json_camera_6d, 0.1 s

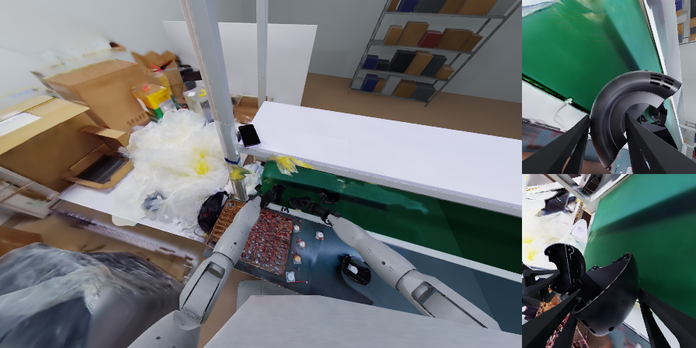R 283 186 935, -50 -26 83, 72 40 56, 70. L 74 153 970, 52 -1 86, 67 -62 -41, 44. Base. Camera 959, 0 -60 -80
{"right": {"position": [0.283, 0.186, 0.935], "rotation": [0.475, -0.880, 0.012, 0.724, 0.398, 0.563], "gripper": 0.070}, "left": {"position": [0.074, 0.153, 0.970], "rotation": [-0.534, -0.785, 0.313, 0.670, -0.619, -0.409], "gripper": 0.044}, "base": [0.000, 0.000, 0.000]}

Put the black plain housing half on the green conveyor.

{"right": {"position": [0.300, 0.185, 0.956], "rotation": [0.460, -0.883, -0.095, 0.778, 0.349, 0.523], "gripper": 0.064}, "left": {"position": [0.083, 0.154, 0.988], "rotation": [-0.612, -0.689, 0.388, 0.580, -0.725, -0.372], "gripper": 0.038}, "base": [0.000, 0.000, 0.000]}
